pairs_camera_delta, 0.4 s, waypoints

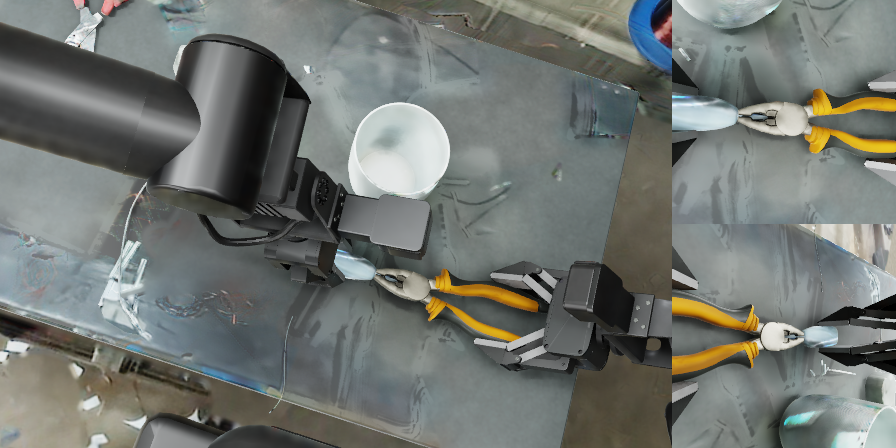R 168 94 855, -77 -5 64, 29 -92 28, 68. L -3 37 846, 26 33 91, -23 93 -27, 26. Camera 860, 8 -26 -96

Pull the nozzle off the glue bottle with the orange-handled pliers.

R: position x=+4 y=-2 z=-1 rotation rx=+0.2 ry=+0.5 rz=+0.2 grip=-38 | L: position x=-29 y=-11 z=+1 rotation rx=+0.4 ry=-0.6 rz=-0.2 grip=-26
